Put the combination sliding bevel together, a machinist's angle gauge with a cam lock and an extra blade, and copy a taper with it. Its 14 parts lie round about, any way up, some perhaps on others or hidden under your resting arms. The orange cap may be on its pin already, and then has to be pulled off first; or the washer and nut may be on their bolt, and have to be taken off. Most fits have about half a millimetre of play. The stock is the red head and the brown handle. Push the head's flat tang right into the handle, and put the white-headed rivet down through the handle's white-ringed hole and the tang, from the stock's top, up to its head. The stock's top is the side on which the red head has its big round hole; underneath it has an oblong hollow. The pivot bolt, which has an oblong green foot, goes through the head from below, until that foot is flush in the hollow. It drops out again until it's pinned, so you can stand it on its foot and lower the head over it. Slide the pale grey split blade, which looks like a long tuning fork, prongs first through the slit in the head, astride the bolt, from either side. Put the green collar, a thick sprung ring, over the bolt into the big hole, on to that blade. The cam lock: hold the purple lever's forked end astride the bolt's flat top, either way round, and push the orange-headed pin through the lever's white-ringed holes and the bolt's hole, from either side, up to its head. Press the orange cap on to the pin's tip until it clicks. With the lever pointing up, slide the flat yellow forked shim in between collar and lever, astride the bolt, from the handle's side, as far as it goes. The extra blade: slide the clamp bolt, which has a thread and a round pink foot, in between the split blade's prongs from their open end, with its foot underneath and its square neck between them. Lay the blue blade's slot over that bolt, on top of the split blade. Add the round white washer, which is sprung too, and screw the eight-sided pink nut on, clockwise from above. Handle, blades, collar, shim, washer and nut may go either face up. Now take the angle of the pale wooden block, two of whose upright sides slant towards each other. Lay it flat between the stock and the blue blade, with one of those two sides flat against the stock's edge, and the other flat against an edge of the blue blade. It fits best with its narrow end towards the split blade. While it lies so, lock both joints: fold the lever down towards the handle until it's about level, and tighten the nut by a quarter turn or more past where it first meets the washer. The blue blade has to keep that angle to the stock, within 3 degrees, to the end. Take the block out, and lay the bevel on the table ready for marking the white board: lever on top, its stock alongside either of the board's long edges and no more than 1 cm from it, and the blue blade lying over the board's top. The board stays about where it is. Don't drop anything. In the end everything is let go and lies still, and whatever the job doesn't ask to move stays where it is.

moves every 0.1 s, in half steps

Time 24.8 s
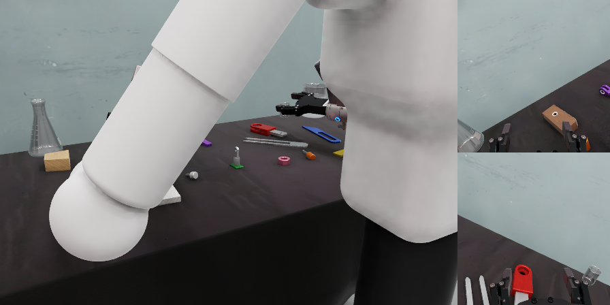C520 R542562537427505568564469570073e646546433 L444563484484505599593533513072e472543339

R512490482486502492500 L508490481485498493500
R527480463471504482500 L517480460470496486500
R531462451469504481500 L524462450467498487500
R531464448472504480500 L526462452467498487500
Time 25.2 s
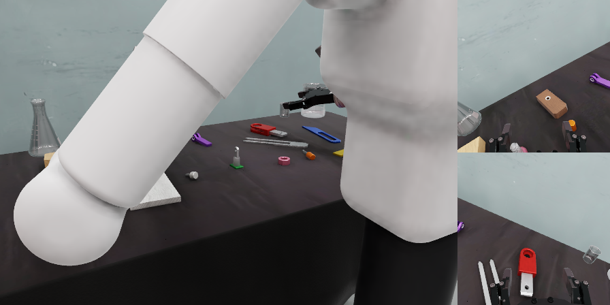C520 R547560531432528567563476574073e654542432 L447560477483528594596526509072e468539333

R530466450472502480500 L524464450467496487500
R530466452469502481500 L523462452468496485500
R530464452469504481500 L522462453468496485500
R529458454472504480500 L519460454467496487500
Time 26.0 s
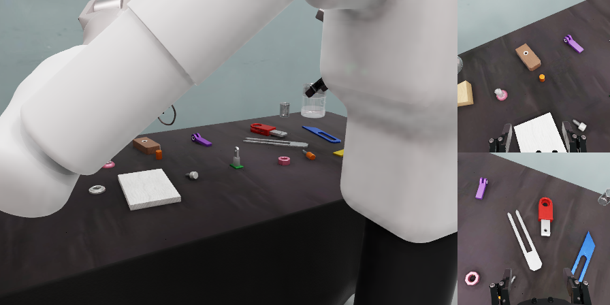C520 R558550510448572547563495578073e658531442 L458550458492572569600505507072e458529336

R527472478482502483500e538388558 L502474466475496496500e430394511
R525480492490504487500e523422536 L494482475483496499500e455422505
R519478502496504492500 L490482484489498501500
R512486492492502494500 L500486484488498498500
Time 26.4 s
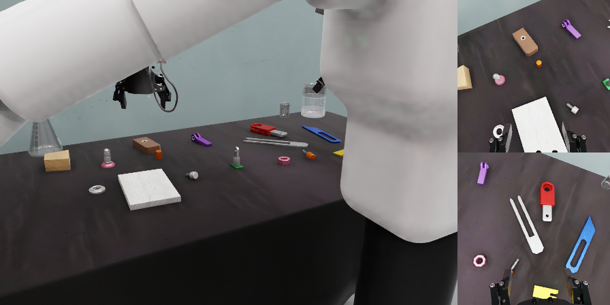C520 R562548507455579541564497577073e662517449 L458548453493579561600503508072e449516337

R511488493492502494500e505460517 L500486487490498497500
R512490494493502492500e508456516 L500488490491498498500e480452502
R512488497495502493500 L496490489493498499500e482450501
R508486496495502496500 L496490489493498499500
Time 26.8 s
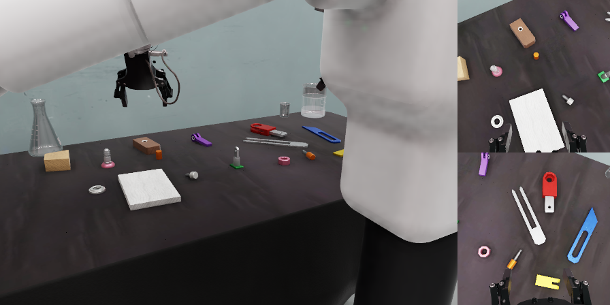C520 R564546504459584536564499577073e663511452 L460546450495584555600501508072e446509339

R509490495494502495500 L497490490491498498500
R508494496495502496500e505464509 L498492493
R504494501e506470505 L496494499e492474497
R505494507 Le494478495
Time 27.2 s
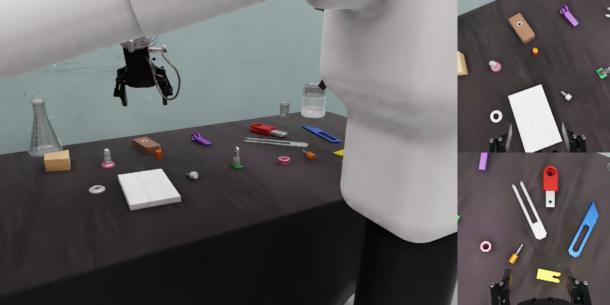C520 R565545503461586533565500576073e664506453 L460545449496586551600499509072e445505340

R502496504 L494496498
L497498500
hold
hold
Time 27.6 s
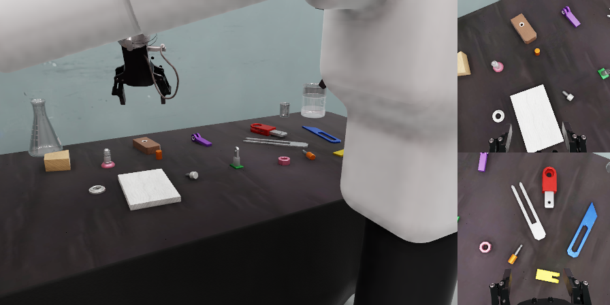C520 R565545503461586534565500576073e664506453 L459545449495586551600500509072e444504339

hold
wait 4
R485516522503500502482 L496512525504492501483
R469530542507500508482 L491524547509484502483
R462542544505500509489 L495536555509484502489
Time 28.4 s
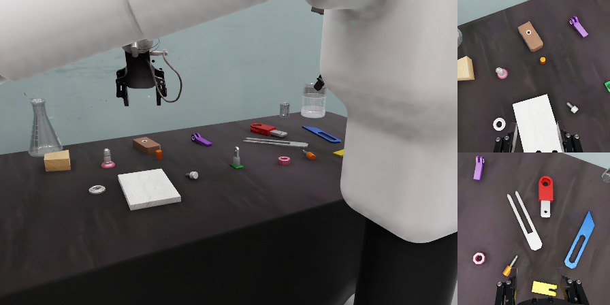C520 R561548509458583538565499576057e661509454 L458547455489583555599502517057e445507343

R474532526502500507500e491498508 L500528536504490501500e500506526
R473532527501500506500e491488511 L501530534503492500500e499500527
R473530547508502503500 L490528548506488502500
R466536552508502506500 L491536557506486502500
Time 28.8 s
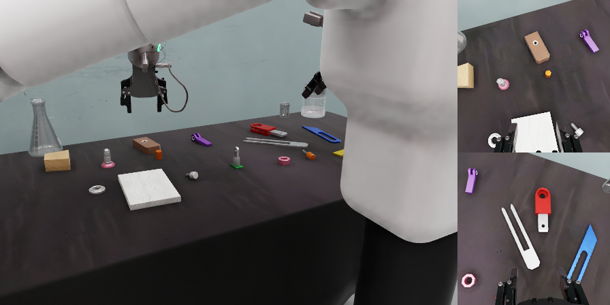C520 R555554518455579541566499575056e658510456 L456552464483580558597502525056e446510350

R474528526 L499526537504492501500
R478532528500500503500 L500530536503492500500
R466536542503500505500e473502517 L493532548506490502500
R463542547505502507500e468504518 L495540555504488501500e515520545
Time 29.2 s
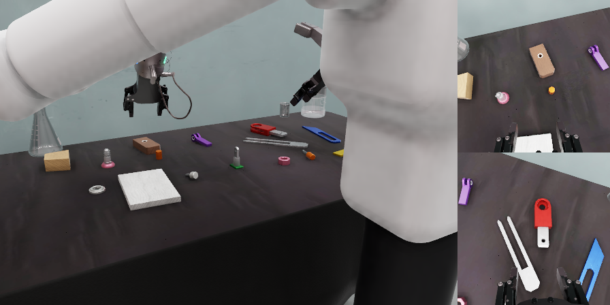C520 R549561525452576543566499575056e653513459 L454558474478577560595502532056e449515358

R477524533 L498530534503492500500e511510532
R475524531502500504500 L496524537504492501500
R466532542505500507500 L491528549506490502500
R464540548505502507500 L496538556504490501500
